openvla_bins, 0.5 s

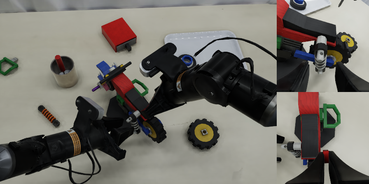R 51 7 604, -32 14 94, 74 -57 34, 6. L -37 86 643, 73 -15 66, 65 45 -61, 37. Camera 737, 4 -47 -88

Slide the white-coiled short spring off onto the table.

140 123 129 128 128 128 0 128 128 128 128 128 128 96
